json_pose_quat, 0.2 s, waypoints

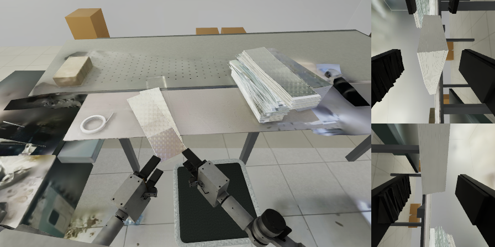R 463 55 18, 70 71 0, -1 1 100, 60. L 417 155 20, 94 -35 0, 0 1 -100, 71. Base. Head 8 46. Camera 125 8 550, 69 11 -72, 14 -99 -2
{"right": {"position": [0.463, 0.055, 0.018], "rotation": [0.271, 0.263, 0.658, 0.651], "gripper": 0.060}, "left": {"position": [0.417, 0.155, 0.020], "rotation": [0.406, -0.403, 0.582, -0.578], "gripper": 0.071}, "base": [0.000, 0.000, 0.000], "head": [0.138, 0.801]}

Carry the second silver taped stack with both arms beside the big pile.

{"right": {"position": [0.465, 0.063, 0.018], "rotation": [0.270, 0.263, 0.658, 0.651]}, "left": {"position": [0.423, 0.154, 0.021], "rotation": [0.406, -0.403, 0.581, -0.579], "gripper": 0.072}, "head": [0.138, 0.798]}
